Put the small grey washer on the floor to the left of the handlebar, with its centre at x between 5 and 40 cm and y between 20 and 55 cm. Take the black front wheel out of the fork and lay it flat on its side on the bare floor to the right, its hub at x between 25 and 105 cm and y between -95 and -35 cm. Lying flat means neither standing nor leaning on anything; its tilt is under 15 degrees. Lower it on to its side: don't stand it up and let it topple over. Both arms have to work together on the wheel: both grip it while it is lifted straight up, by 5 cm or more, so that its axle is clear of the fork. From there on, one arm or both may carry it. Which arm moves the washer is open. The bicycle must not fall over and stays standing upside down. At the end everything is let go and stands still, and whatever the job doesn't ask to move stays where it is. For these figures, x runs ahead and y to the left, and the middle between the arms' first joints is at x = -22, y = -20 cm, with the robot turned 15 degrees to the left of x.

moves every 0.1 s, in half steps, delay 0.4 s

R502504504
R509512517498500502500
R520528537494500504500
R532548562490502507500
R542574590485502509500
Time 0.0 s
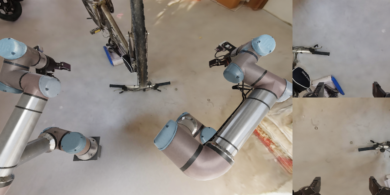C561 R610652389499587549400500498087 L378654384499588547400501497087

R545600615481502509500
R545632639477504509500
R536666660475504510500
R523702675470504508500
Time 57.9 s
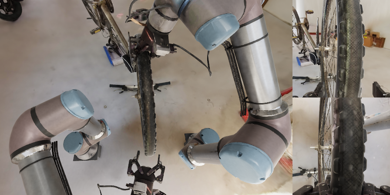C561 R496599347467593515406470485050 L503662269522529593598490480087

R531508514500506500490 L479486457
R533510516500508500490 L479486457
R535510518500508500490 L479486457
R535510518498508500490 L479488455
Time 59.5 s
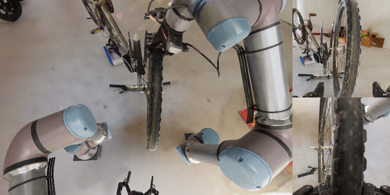C561 R510602355470593520405469499050 L495656249522529593597490480087

R543512521498518500490
R544512523498518498490
R537510520500516500490
R537510520500516498490
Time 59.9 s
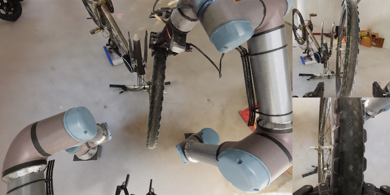C561 R515603358471593522405469505050 L494656247522529593597490480087

R539512520500516500490
R541512521500516500490
R543512521500516500490
R541512521500516500490
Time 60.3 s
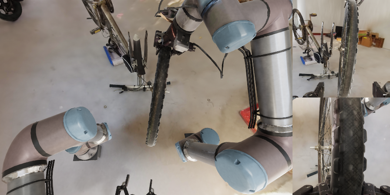C561 R520604360473593524406469512050 L494656247522529593598490480087

R539510520500516500490
R537510518498516500490
R529508514498512500490
R527508512498510498490
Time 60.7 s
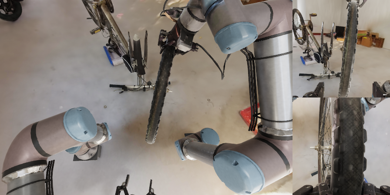C561 R525605363475593526407469518050 L494656247522529593598490480087

R525508512498510498490
R523510511500510498490
R523508511500510500490
R523508511500508500490
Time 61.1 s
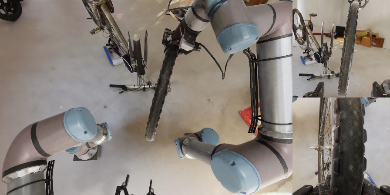C561 R529605365476593527408469524050 L494656247522529593598490480087

R521506511500508500490
R519506509500506500490
R517506509500506500490
R514506507
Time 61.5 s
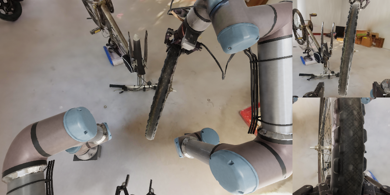C561 R532606366477593528409470528050 L494656247522529593598490480087

R512506507500506500490
R512506505
R510506505
R510506505498504500490
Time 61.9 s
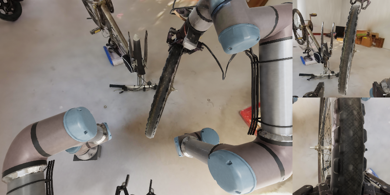C561 R534606368478593529410469530050 L494656247522529593598490480087

R508504505
R508504503
R508504503498504500490
R508504503
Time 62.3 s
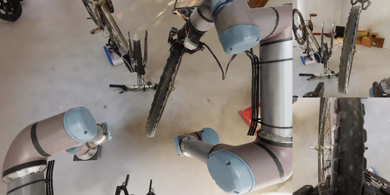C561 R535607368479593529410469532050 L494656247522529593598490480087

R508504503
R508504503
R508506502500504500490
R506506502
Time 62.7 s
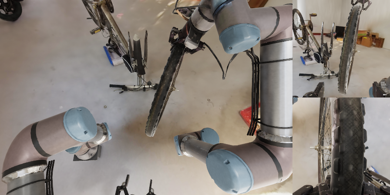C561 R536607369479593529411469533050 L494656247522529593598490480087

R506506502
R506504504
R506504504
R504504502
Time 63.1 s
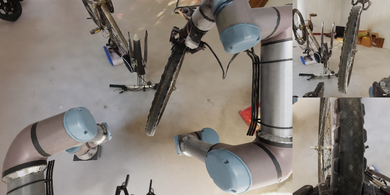C561 R537607369479593529411469534050 L494656247522529593598490480087

R502504502
hold
hold
R504502508
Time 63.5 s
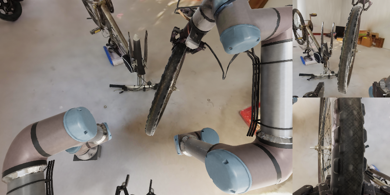C561 R538607370479593530411469535050 L494656247522529593598490480087

R516502529498502498490
R538502560498502496490
R564504600496502494490
R601504640496502492490
R641508674494502492490
R689514701494502492490
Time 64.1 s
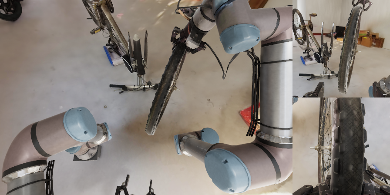C561 R539608372480593530412470535050 L494656247522529593598490480087

R660514658494502494490
R701520666494502496490
R745528667494502496490
R705524632494502498490
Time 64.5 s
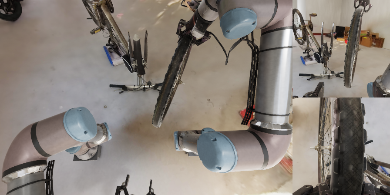C561 R552608389483594528411473537050 L494656247522529593598490480087

R761534634494502498490
R698526592
R760538592
R702530564
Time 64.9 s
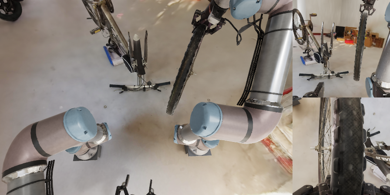C561 R577611410485595526411476538050 L494656247522529593598490480087

R770542559498502502490
R711534541
R780548529498504504490
R719538516
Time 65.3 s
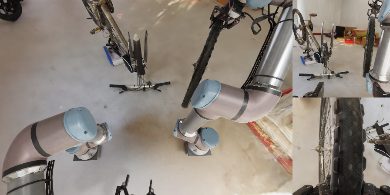C561 R604615423485596524411477539050 L494656247522529593598490480087

R782554496500504504490
R718542490
R774556467502502504490
R710544467
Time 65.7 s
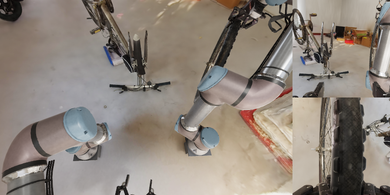C561 R634619428485596524412476540050 L494656247522529593598490480087

R759558440504502504490
R697544448
R736556421506504504490
R758564396506504504490
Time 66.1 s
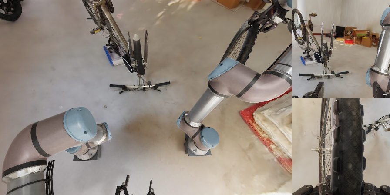C561 R664625427484596525412475541050 L494656247522529593598490480087

R707554411506504504490
R714558393506504504490
R694556390506504504490
R674552391506502504490
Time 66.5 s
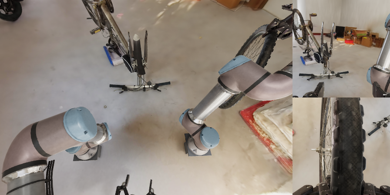C561 R691631419483595527413473541050 L494656247522529593598490480087

R639542407
R590528436
R552518463
R525510480
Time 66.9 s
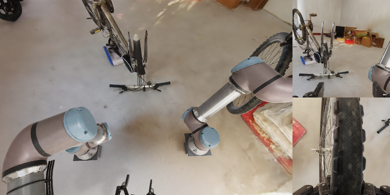C561 R717638406483594529414471542050 L494656247522529593598490480087

R509504491
R504502496
hold
hold
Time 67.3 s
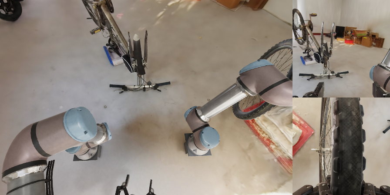C561 R728642399482594531414470542050 L494656247522529593598490480087

hold
R498512500
R498524500
R498536500
R498536500
R490532505
R484528507500502496490
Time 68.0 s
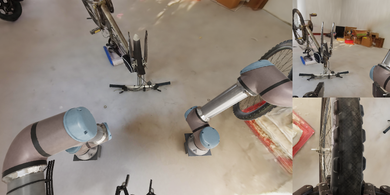C561 R729643398482593531415469542050 L494656247522529593598490480087

R475518514498502494490
R467512518498502492490
R461506520496500492490
R457504523496500492490
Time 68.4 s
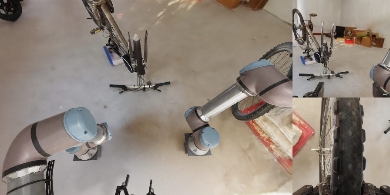C561 R728647398482593531415469542050 L494656247522529593598490480087

R455502523496500492490
R455502523496500492490
R455502523496500492490
R459500521496500492490
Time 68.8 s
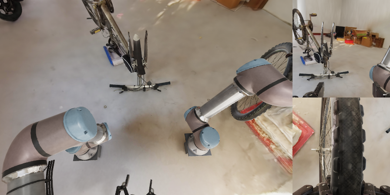C561 R725649401484594530414472543050 L494656247522529593598490480087

R459500521496500492490
R459502523496500492490
R457502523496500492490
R457504523496500492490
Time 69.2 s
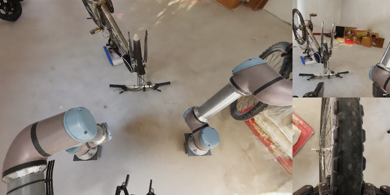C561 R720650403487595528413476543050 L494656247522529593598490480087

R455504523496500492490
R455504523496500492490
R455504525496500492490
R459504523496500492490
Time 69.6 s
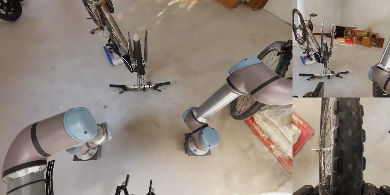C561 R715650406490596526412479543050 L494656247522529593598490480087

R459506523496500492490
R459506521498500492490
R457506521496500492490
R457508523496500492490
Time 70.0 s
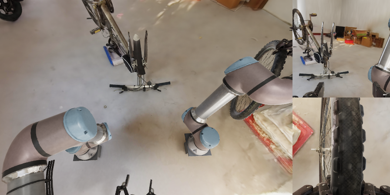C561 R710651409493597524412482544050 L494656247522529593598490480087

R455508523496500492490
R455508523496500492490
R455508523496500492490
R459508521496500492490
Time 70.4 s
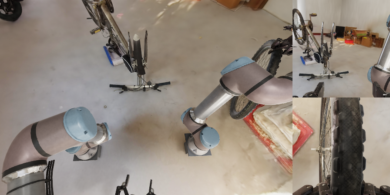C561 R705651412496597523411486544050 L494656247522529593598490480087

R459508521496500492490
R459508521496500492490
R457510521496500492490
R457510523496500492490
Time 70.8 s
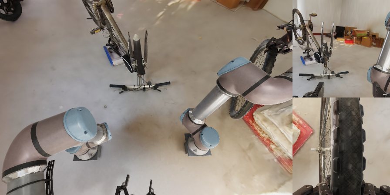C561 R700652415499598521411489544050 L494656247522529593598490480087

R457510523496500492490
R455510523496500492490
R455510523496500492490
R459510521498500494490
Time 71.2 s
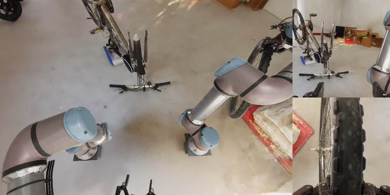C561 R696653417502598519411493544050 L494656247522529593598490480087

R461510520498500494490
R461512520498500492490
R459512521496500492490
R457512523496502492490
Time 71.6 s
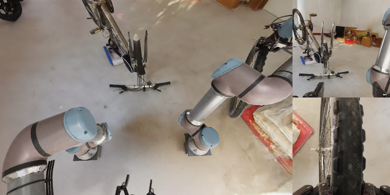C561 R691655420505598518410496544050 L494656247522529593598490480087

R457512523496502492490
R457512523496502492490
R457514523496500492490
R461512518496500492490
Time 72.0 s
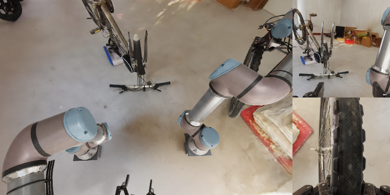C561 R686656423507598516410499544050 L494656247522529593598490480087

R461512518496500492490
R461514518496500492490
R461514520498500492490
R459514521498500492490
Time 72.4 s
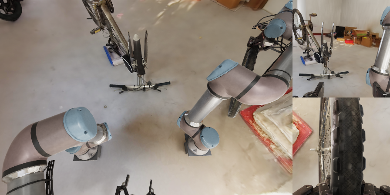C561 R681658425510598514411503545050 L494656247522529593598490480087

R459516523498500492490
R457516523496500492490
R457516523496500492490
R461514518496500492490
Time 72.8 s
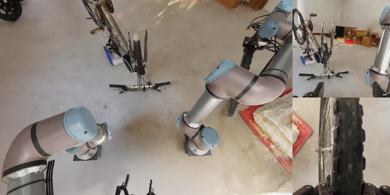C561 R677660428513598513411506544050 L494656247522529593598490480087

R463516518496500492490
R465518518496500492490
R465520520496500492490
R463522520496500492490
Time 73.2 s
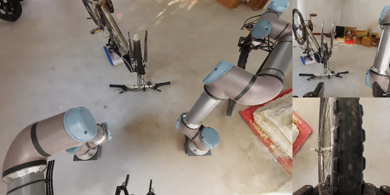C561 R672661431516598511411509544050 L494656247522529593598490480087

R463522522496500492490
R461522522496500492490
R461524522496500492490
R465522520496500492490
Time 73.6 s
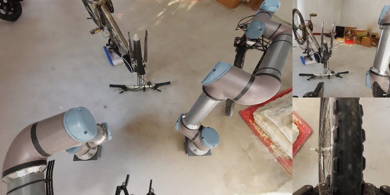C561 R668663433519598510411513544050 L494656247522529593598490480087

R463522520496500492490
R463524518496500492490
R463524520496500492490
R463526520496500492490
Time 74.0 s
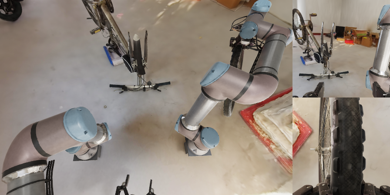C561 R663666436522597508411516544050 L494656247522529593598490480087

R463526520496500492490
R461526520496500492490
R461528520496502492490
R465526518496502492490
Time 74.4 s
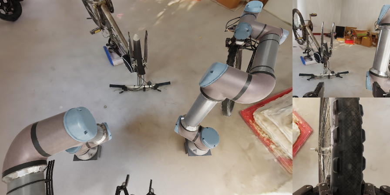C561 R659668438525597506412520543050 L494656247522529593598490480087

R465526518496500492490
R465526518496500492490
R465528518496500492490
R465528520496500492490
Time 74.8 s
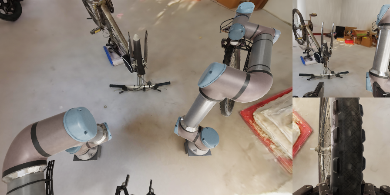C561 R655671440528596505413523543050 L494656247522529593598490480087

R465530520496500492490
R463530520495500490490
R463530520493500490490
R467528518496500492490
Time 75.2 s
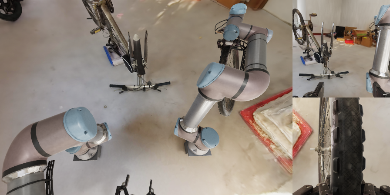C561 R651674443531595503414527543050 L494656247522529593598490480087

R467528516496500492490
R469528516496500492490
R467530516496500492490
R467532518496500492490
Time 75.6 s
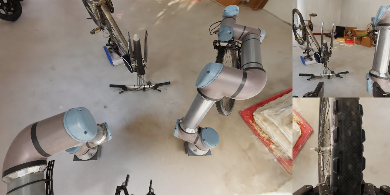C561 R646677445534594501414530542050 L494656247522529593598490480087

R465532518496500492490
R465532518495500490490
R465534518493500490490
R469530516496500492490
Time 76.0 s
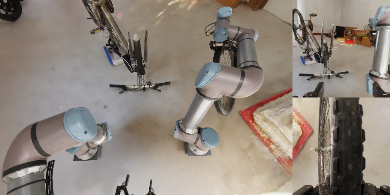C561 R643680447537593500415534541050 L494656247522529593598490480087

R469530516496500492490
R471530516496502492490
R469532518496502492490
R469534518496500492490
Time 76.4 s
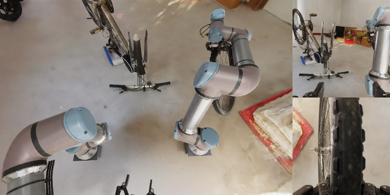C561 R638683450540592498417537541050 L494656247522529593598490480087

R469534518495500490490
R467534518493500490490
R467534518495500490490
R471530516496500492490
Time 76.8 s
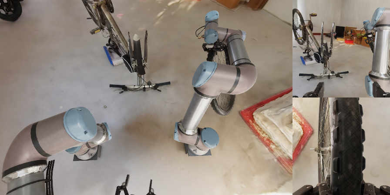C561 R635687452543590496418540540050 L494656247522529593598490480087

R473530516496500492490
R473530516496500492490
R471532516496500492490
R471534516495500490490
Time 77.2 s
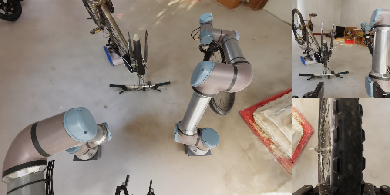C561 R631691454546589495419544539050 L494656247522529593598490480087

R471536516495500490490
R469536516495500490490
R471536516495500490490
R473532514496500492490
